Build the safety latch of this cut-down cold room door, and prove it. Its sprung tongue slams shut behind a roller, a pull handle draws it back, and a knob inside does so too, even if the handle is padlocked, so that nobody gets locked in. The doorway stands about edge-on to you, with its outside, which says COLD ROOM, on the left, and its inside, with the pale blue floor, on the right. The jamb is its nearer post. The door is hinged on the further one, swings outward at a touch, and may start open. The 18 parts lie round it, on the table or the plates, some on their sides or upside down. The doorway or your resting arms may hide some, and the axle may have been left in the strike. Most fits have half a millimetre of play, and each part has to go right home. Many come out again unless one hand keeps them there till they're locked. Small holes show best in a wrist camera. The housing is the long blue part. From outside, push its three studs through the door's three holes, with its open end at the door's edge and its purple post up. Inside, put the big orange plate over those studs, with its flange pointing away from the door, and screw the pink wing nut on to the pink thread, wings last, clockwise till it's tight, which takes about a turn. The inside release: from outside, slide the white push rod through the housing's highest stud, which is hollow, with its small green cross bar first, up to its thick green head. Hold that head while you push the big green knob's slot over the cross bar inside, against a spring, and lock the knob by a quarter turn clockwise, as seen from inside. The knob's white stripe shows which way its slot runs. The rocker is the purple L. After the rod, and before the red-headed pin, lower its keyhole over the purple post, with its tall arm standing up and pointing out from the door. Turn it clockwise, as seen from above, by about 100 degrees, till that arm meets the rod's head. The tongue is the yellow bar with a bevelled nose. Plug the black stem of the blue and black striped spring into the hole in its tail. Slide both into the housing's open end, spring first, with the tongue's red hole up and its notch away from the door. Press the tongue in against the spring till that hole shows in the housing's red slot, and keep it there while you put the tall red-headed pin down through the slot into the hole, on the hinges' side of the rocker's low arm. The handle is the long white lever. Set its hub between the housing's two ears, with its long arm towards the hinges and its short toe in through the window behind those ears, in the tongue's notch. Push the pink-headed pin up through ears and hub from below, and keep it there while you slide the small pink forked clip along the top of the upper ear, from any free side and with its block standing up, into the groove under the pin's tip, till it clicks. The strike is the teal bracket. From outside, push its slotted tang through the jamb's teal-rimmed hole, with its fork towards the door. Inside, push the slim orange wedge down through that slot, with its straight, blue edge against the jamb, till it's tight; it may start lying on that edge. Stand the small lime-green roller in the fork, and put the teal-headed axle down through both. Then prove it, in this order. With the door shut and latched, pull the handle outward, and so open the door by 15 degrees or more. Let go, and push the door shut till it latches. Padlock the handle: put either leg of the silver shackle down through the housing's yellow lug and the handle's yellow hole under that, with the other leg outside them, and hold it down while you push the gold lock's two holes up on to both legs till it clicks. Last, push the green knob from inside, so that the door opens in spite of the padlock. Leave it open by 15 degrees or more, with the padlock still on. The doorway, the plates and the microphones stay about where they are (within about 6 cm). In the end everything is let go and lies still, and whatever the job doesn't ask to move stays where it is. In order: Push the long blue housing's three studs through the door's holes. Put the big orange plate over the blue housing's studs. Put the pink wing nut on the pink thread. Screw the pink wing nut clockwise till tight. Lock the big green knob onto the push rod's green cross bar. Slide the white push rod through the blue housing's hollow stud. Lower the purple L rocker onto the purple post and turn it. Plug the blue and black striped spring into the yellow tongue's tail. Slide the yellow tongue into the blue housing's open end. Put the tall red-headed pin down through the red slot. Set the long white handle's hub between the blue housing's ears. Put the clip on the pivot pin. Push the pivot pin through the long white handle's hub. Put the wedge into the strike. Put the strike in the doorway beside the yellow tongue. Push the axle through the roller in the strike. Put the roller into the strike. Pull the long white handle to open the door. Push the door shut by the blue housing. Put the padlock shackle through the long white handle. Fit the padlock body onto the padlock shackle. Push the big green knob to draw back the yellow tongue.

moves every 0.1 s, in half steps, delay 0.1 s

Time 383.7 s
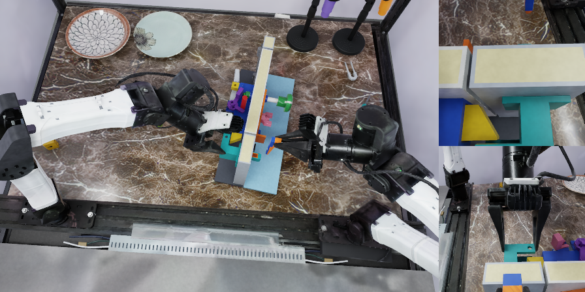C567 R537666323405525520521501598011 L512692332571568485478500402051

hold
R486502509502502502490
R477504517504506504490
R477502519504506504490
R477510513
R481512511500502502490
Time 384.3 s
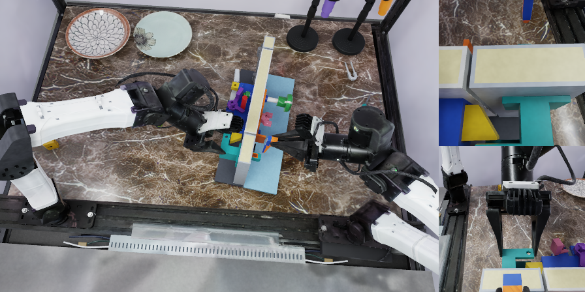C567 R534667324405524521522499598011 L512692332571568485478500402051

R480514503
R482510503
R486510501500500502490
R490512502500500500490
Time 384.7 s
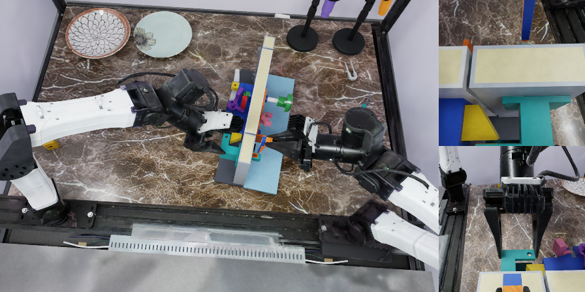C567 R532669325405524521521500598011 L512692332571568485478500402051

R492516502
R492516500498500500490
R492510498
R494504500
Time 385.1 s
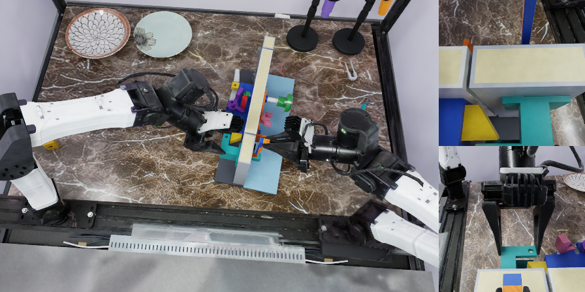C567 R531672325405526520521501598011 L512692332571568485478500402051

R494500500
R496500500
R496500500
R496502500
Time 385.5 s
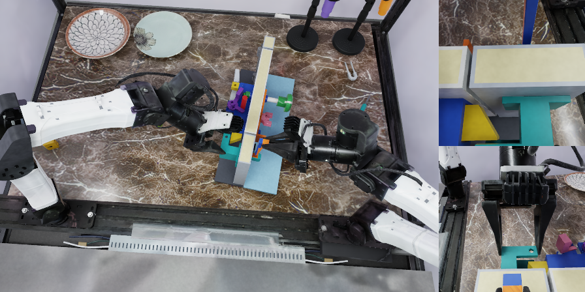C567 R531672325405525520521501598011 L512692332571568485478500402051

hold
hold
hold
hold
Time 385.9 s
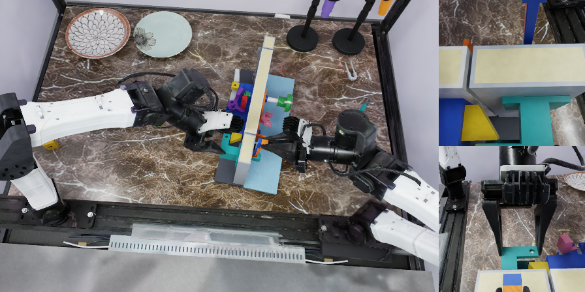C567 R530672325405525520521501598011 L512692332571568485478500402051

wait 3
R500502500
R498504500502498500490
R498508500
R498508500
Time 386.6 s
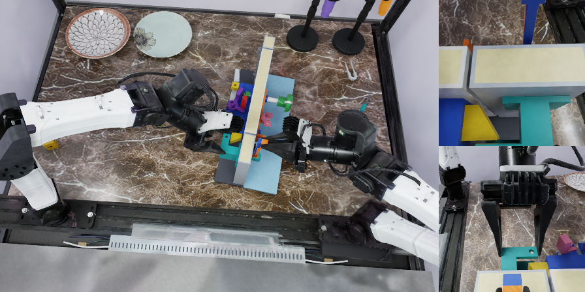C567 R530673325405525520521501598011 L512692332571568485478500402051

R500508498
R500506498
R500506498
R498506498
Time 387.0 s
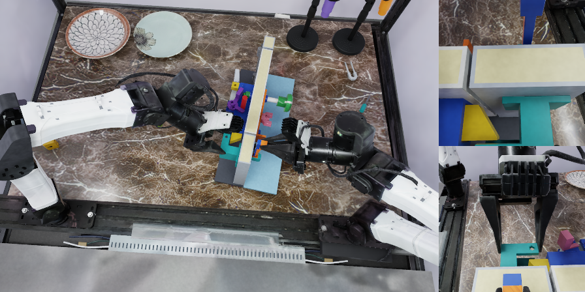C567 R530675325405525520521502598011 L512692332571568485478500402051

R500504500
R502504500
hold
hold
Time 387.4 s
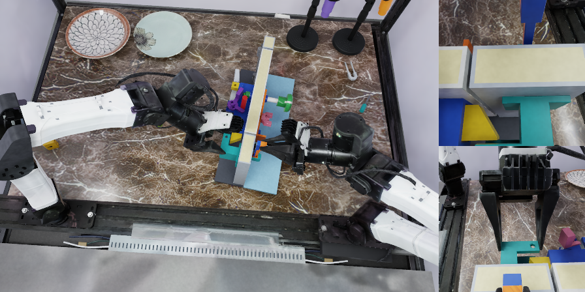C567 R530676325405525520521502598011 L512692332571568485478500402051

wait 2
R500504500
R496508500502498502490
R496514498
R496518498
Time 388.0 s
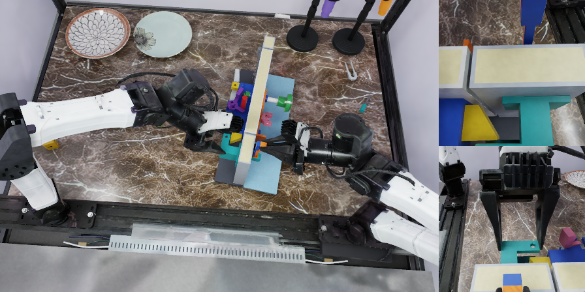C567 R530677325405525520521501598011 L512692332571568485478500402051

R498514500
R498516500
R498518500
R498522500498500498490
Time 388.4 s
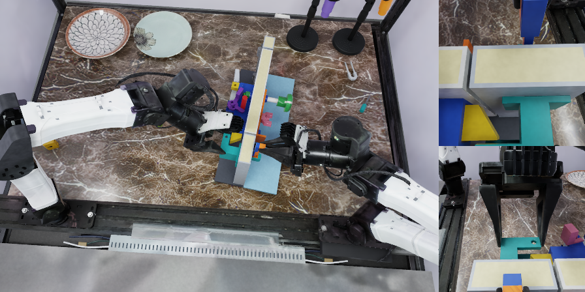C567 R530679325405524520521501598011 L512692332571568485478500402051

R498518500
R498512500
R500508500
R500508500
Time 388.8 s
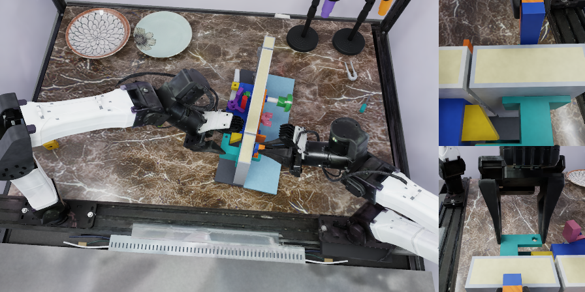C567 R530681325405524520520501598011 L512692332571568485478500402051

R500508500
R500506500
R500506500
R500506500
R500506500
R500506500
R500504500
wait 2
L500500500500502500514
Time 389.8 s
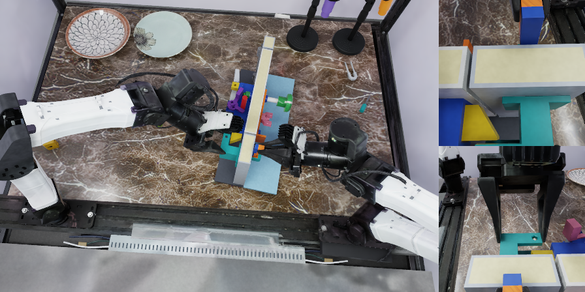C567 R530681325405524520521501598011 L512692332571568485478500402051

L500500500500502500512
L500500500500502500510
L490500496
L486496499
